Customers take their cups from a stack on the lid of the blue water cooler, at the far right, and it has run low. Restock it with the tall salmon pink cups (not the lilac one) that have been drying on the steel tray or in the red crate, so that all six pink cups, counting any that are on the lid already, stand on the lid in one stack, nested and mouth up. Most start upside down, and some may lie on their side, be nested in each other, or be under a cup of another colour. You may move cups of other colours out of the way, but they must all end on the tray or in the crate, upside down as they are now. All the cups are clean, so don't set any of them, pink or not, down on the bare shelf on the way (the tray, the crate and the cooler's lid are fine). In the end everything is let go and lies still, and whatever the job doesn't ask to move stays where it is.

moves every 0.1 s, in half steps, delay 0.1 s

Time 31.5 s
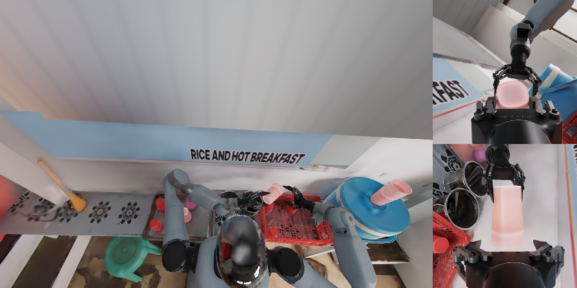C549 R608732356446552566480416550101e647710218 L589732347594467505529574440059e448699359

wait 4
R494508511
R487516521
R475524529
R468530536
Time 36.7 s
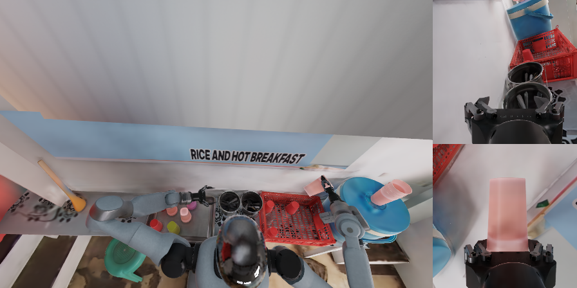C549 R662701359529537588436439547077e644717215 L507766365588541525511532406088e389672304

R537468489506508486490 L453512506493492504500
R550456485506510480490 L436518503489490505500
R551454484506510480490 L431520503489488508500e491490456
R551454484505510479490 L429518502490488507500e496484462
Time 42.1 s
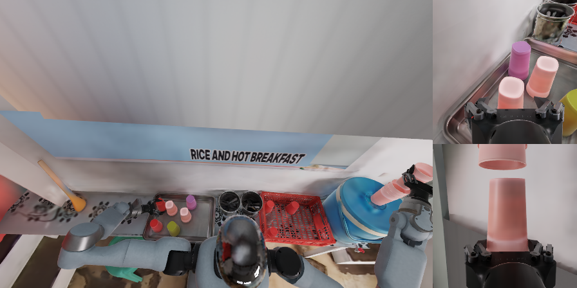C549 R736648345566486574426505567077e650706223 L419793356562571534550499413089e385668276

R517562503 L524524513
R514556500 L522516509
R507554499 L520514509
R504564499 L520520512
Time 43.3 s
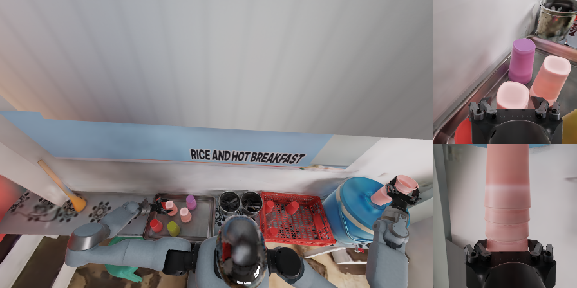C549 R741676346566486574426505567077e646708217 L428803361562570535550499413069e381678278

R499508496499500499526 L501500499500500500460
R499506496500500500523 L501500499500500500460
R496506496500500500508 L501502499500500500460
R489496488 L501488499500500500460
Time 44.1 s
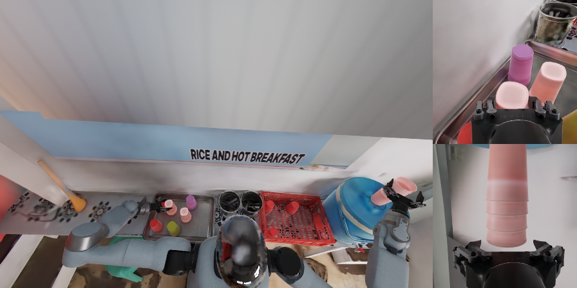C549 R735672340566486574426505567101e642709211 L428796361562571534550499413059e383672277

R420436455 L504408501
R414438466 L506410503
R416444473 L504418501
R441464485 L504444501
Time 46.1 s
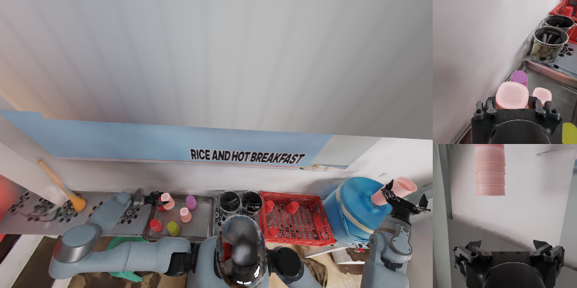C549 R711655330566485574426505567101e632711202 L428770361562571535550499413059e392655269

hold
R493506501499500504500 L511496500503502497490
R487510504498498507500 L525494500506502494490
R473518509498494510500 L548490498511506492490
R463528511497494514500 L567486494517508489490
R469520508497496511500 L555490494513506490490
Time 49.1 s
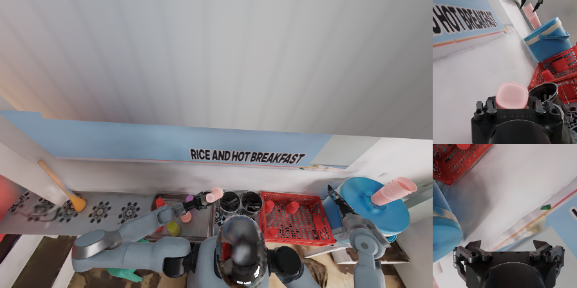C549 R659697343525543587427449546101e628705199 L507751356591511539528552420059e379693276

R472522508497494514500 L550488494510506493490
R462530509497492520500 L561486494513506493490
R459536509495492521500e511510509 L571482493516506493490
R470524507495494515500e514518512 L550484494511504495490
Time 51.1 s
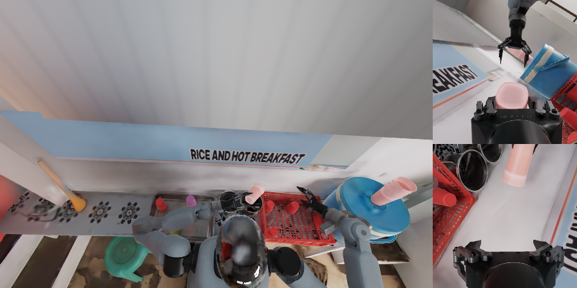C549 R624720351468554578460418540101e638708207 L566737349596481519527578443059e405752309

R474520508495494515500e515514519 L548494495506504497490
R463520514497492520500 L561490494507504496490
R464524512494490520500 L564488491509504494490
R473520509495492515500 L548494495506502497490e551534512
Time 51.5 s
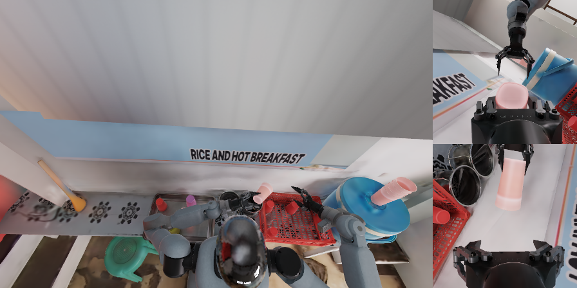C549 R617725352457551574468414541101e640709210 L578734348596477515528580447059e416759314

R479516510497496511500 L540496498504502499490e542528506
R479516510496496510500 L534494498503502497490
R479514510497496508500e512512516 L528496498
R486512508498498507500e510514513 L523498498503502497490
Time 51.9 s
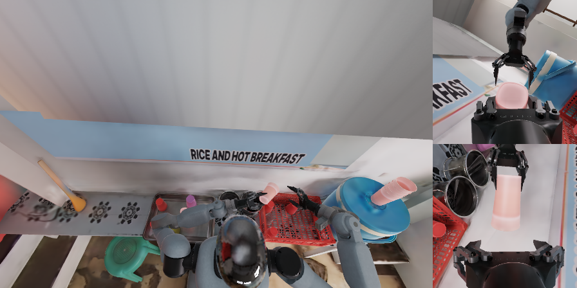C549 R613728354450549571473413542101e643709213 L585732347596475514528581449059e424764317

R489508508498498507500 L520498498
R490506507 L516500499
R494506506499498504500 L513498496
R493506504 L513500496501500499490
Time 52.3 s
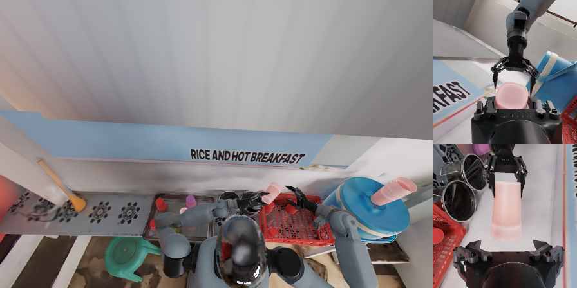C549 R610729355447548570476412542101e644710214 L589732347596474513529581449059e428765318

R493506504 L513498496
R493506504500498503500e504514507 L513500496
R493506504e506516509 L511498497501502499490
R499502504 L509500497
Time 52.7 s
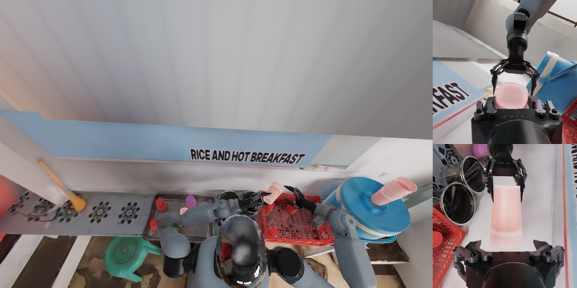C549 R609730356446547569477412542101e645711215 L591731347596473512529582450059e430766319

L504500499
L503500497
L501500496
L501500496
L501500496
hold
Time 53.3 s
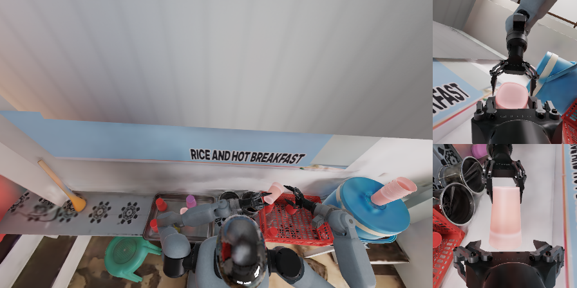C549 R609730356445547569477412542101e645712216 L591732347596473512529582450059e430766319

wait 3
R491510511499500501500
R483518522
R471526533499500501500
R464530540
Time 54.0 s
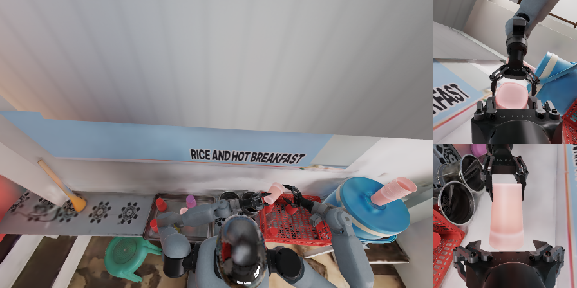C549 R607733360446547570478412543101e647711219 L592731347596473511529582450059e430766319

R466528531499500501500
R473522521
R484512512499500501460
R489506505499498501460
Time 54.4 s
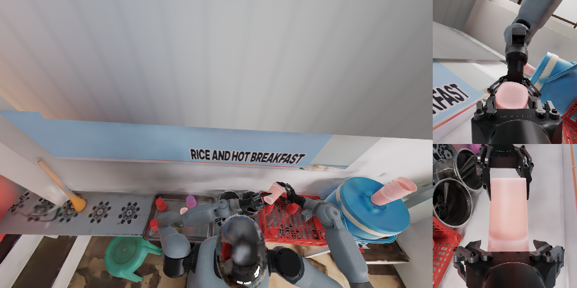C549 R602738366446548570479412543096e651710224 L592731347596473511529582450059e430766319

R494502503500500500460
R497502500500500500460
R497500497500500500460
R497500497500500500460
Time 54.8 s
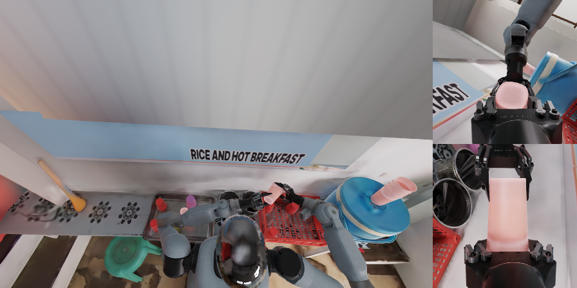C549 R601738367446548570479412543077e651710225 L592732347596473512529582450059e430766319

L499498499500500500523
L497500500500500500523
L497500500500500500520
L494504503501498501506
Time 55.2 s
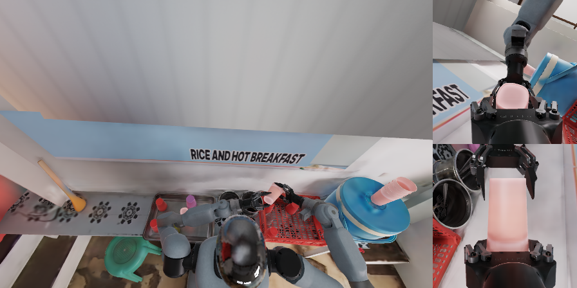C549 R601738367446548570479412543077e651710225 L591731346596473511529582450077e430766319

R514498509 L484508501500498503509
R528496515501502496490 L476508501499500501508
R551484518504506487490 L460512499496500501506
R563470514509510480490 L448516501493498501500
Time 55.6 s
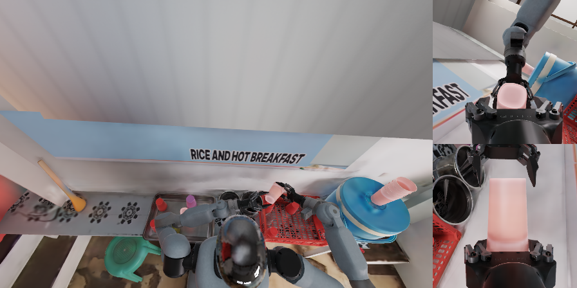C549 R605738368448549570477413543077e652710226 L588733346596474512528582450087e426765317

R554468512509508483490 L455514499494498503500
R552466505507510482490 L450514501493498504500
R559462504509512478490 L439516500489500505500e443480458
R559456504509510478490 L436522500487498507500e441478454
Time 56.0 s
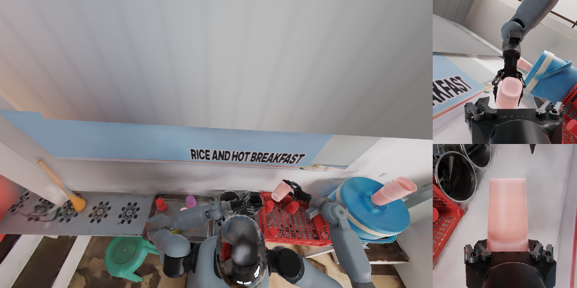C549 R616732369460552576467415541077e651711225 L577737346596477514527579446088e416761312

R557458501509510478490 L436518503486498505500
R558456500510512476490 L435520502484498507500
R554458498510512479490 L436520503486498508500
R552456497510510479490 L436520500484498507500
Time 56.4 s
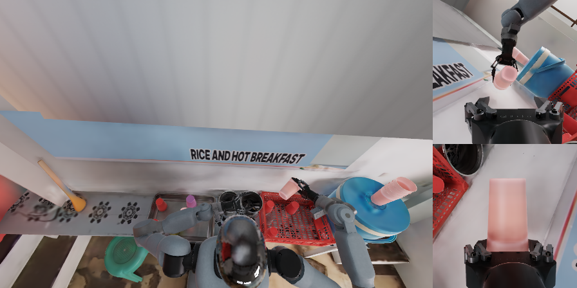C549 R628725369475553581457419539077e649713223 L564741347597484518524574437088e403754303

R555454497509512478490 L433522503483498508500e447452457
R552454497509512478490 L436522503483498508500e453450457
R551454495510510479490 L438520505483496508500
R554452492510512479490 L436524506481496510500
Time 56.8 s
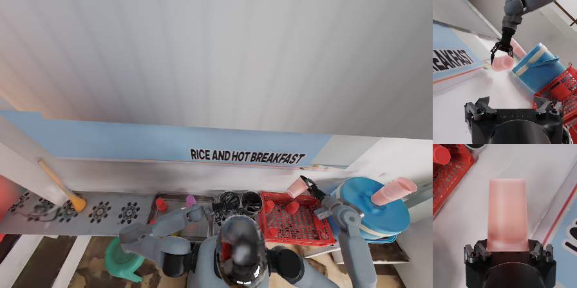C549 R639716368490550586447424538077e648714222 L550746348597492521521567428088e393743296

R554454492510512479490 L438522505483498508500
R551452492510512479490 L438524507483496508500
R552450491510512479490 L436528509481494510500
R552448491510512479490 L439526506481494510500
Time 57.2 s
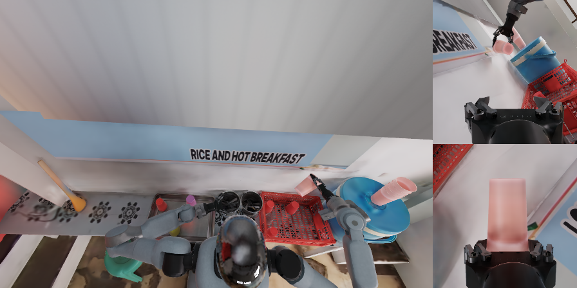C549 R650707367506545589439431539077e647716220 L537751349597501525520557420088e385728290

R551450490509512480490 L441524502481494510500
R553448488510512482490 L439524498484492510500
R554446487512514480490 L438524496484492510500
R536464491507508487490 L462516498489496505500
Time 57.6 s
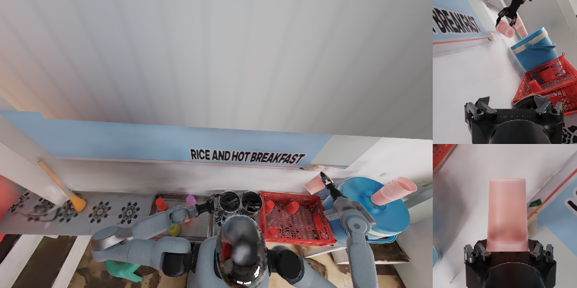C549 R661698364520537591433438540077e647717220 L524756350595511529521548415088e380712284

R530464491506508489490 L463518497490496507500
R545452487509512483490 L448522495487494510500
R551442484512512480490 L438526493486492511500
R534462489507508487490 L461516494490494507500
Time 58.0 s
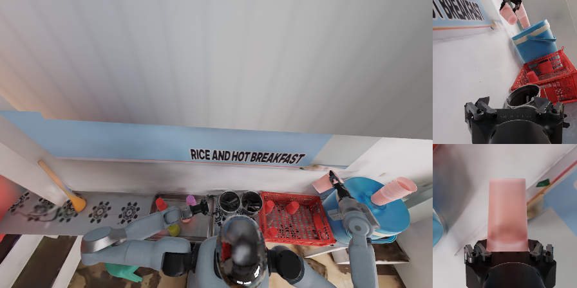C549 R669689362531530590429444542077e647718220 L514760349593519532522542412088e379699280

R537464486504508487490 L459518495489494508500
R547452482507510482490e496490493 L446520493486494508500
R551444481509512480490e497490491 L436526492486494511500
R531470486503508489490 L459520498490494507500e510446502
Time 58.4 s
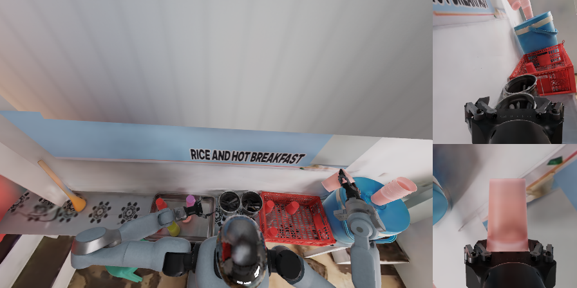C549 R677681359540521589425451545077e646718219 L504763348590527533523535409088e380686277

R530470488503508486490 L456520498490494507500e513444504
R544458482503510477490 L442522495486494511500
R547456482503510477490 L432526496486492514500
R548458481503512477490 L434528495486492511500
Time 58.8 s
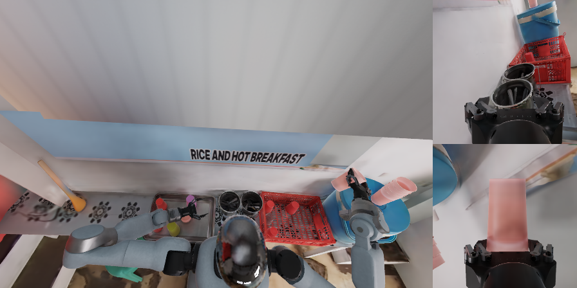C549 R685673356548513587422460549077e646717219 L493767347587536535526528408088e383674277

R547458480503512477490e493484487 L432530493483492511500
R546462481502510479490e493480484 L432528496484492512500
R550462480500510477490 L432526493484492512500
R551462481499510476490 L429528493484492512500e513472482
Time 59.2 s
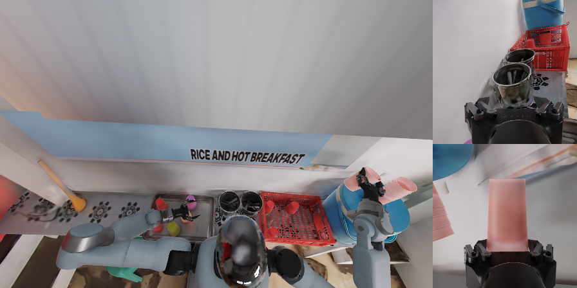C549 R694665352556503583421473555077e645715217 L480772345582546535529519406088e387664275

R550464480500510477490 L432528496486492511500e507482479
R553462480499510479490 L432526499486490511500
R557460481499510479490e499478493 L431528497486490514500
R557456481500510477490e500476494 L431528495486492514500
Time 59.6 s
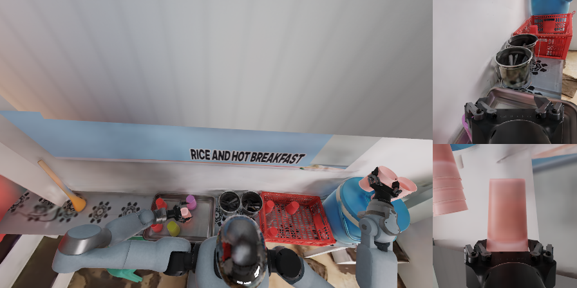C549 R704657348561493579421488560077e645713216 L467777344576556534533511406088e389659273

R558460483499510479490 L434528495486492511500
R561460483499508482490 L435528496486492511500e502498493
R554460487500506486490 L441526496487494510500e499502490
R544468488500506492490 L455516502493494507500
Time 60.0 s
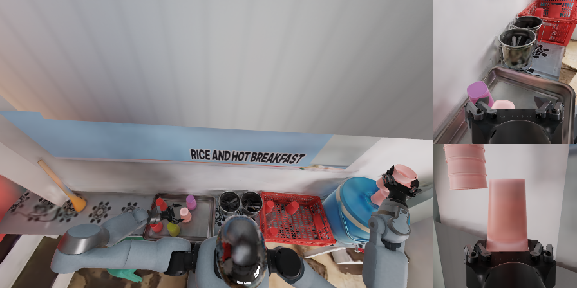C549 R715649345564485575424500565077e646710216 L455783342569565530537504407088e391656273

R535474494500504494490 L466518502494494506500
R530478496 L475518500493496504500
R524482496500502497490 L477518500493498504500
R520482498 L482512501496498504500
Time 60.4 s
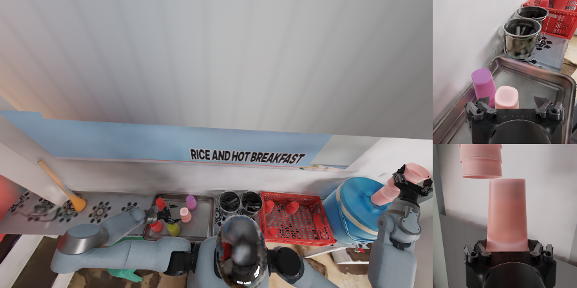C549 R722644344565482574426503567077e647708218 L448787342566569529540501408088e390656273

R516486499 L486510503
R514488497500500497490 L487508501497498503500
R511490497 L489508500
R510490499e507508513 L490506501497498503500
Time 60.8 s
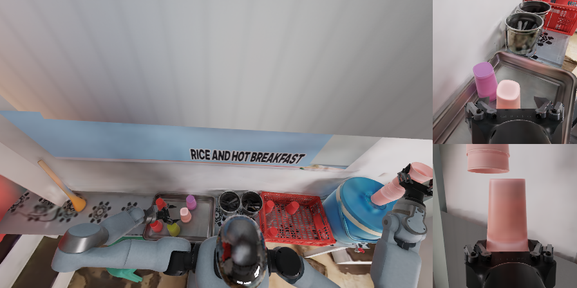C549 R725642343565482573426505567077e648707220 L446788342564571528541500409088e390657274

R508490500e507510513 L490506501
R508490500 L493504501
R510494499501502499490 L493506501497498500500
R504494499 L497504500
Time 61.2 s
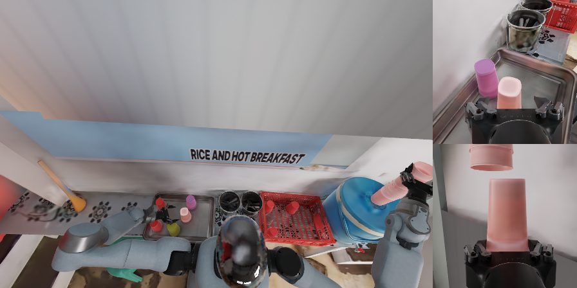C549 R727641343565481573426505567077e649708221 L444789342563572528542499409088e390657274

hold
hold
hold
R513498504 L503504503
R527498508 L507508504
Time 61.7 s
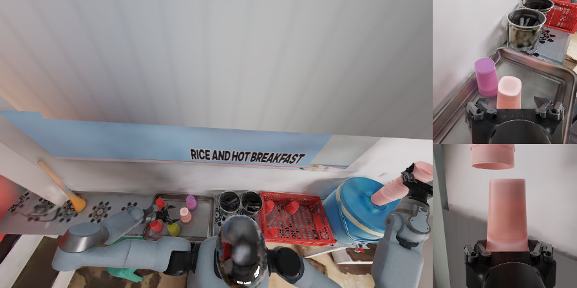C549 R727640343566480573427505568077e650708222 L444790342563572528542498409088e390658274

R549508514 L514516509
R563516519500500503490 L518520510
R548516512 L513512507
R528536503 L517516509
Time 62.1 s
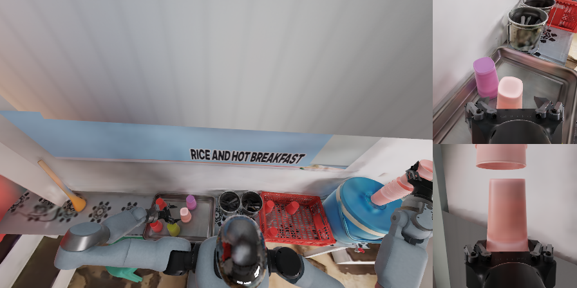C549 R736641346566481573426504567077e651707225 L447793344563572528542498409088e388661276

R517558500 L524526513
R513554502 L521518510
R506552500 L517516509
R501560499 L520522512
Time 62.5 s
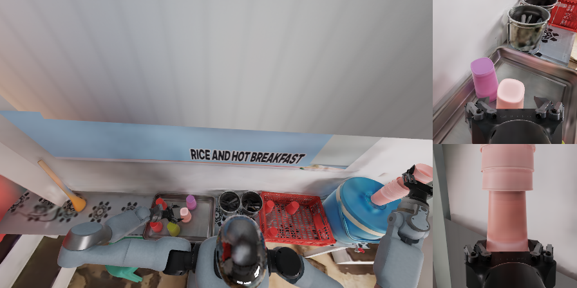C549 R740650347566481573427504568077e650707223 L451797346563572528542498409088e385666277

R503556497 L517518509
R503552497 L511514509
R503558497 L511516509
R506560497 L514516506
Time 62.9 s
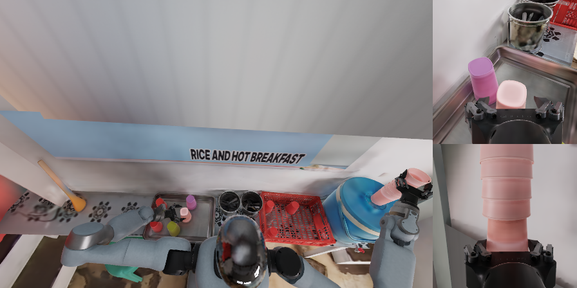C549 R740661346566480573426504568077e648708220 L454801347563572528542498409088e383672278

R503546497 L511512506
R500528497 L506508506501500501460
R501522499 L503506506501500501460
R500510497500500500526 L503504503500500500460
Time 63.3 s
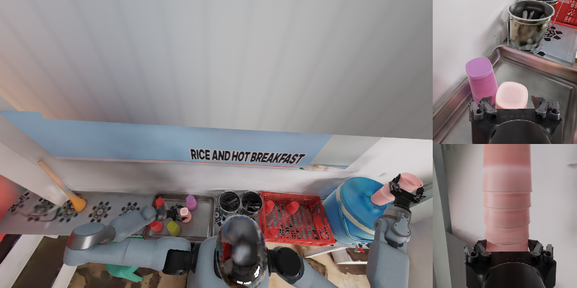C549 R740670346566481573426504567077e647709218 L456803348563572528542498409069e382675279

R499504496500500500526 L501502501500500500460
R497500494500500500522 L497502500500500500460
R499500496500500500508 L499502499500500500460
R490490487 L499488499500500500460
